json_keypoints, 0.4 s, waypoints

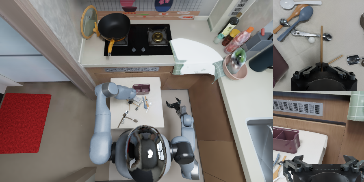R 424 -330 201, 80 22 -56, 26 -96 0, 103. L 432 61 68, -1 0 -100, -85 53 1, 5. Camera 64 31 1416, 35 -2 -94, -3 -100 1
{"right": {"points": [328.6, -356.9, 268.5, 408.3, -271.0, 201.6, 440.7, -389.9, 201.0]}, "left": {"points": [433.0, 61.6, 187.8, 421.3, 67.9, 67.9, 442.4, 54.8, 67.7]}}

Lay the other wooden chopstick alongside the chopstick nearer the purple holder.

{"left": {"points": [452.5, 65.0, 183.8, 447.4, 74.0, 63.8, 459.0, 57.7, 63.8]}}
